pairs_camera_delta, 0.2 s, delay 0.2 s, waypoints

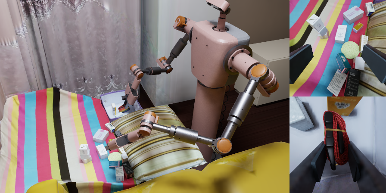R -140 67 1958, -37 73 57, -29 -68 68, 28. L -154 245 1336, -53 34 78, 76 -22 62, 77. Camera 1122, 0 -83 -56

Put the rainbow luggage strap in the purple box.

R: position x=+0 y=-8 z=-4 rotation rx=-0.1 ry=-0.2 rz=-0.1 grip=+27 | L: position x=-19 y=+12 z=+31 rotation rx=+0.2 ry=+0.0 rz=+0.0 grip=-10
